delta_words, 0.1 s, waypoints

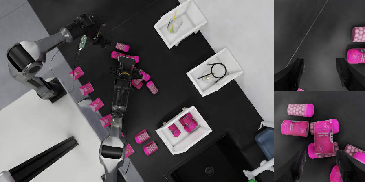R -49 867 179, 5 86 50, 98 6 -19, 50. L -200 858 317, -1 100 5, 93 2 -35, 51. Camera 935, 0 100 7, 100 0 0

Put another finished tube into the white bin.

R right 4 up 20 away 11 tipaway 4 tipright 1 L right 0 tipaway 0 open 1
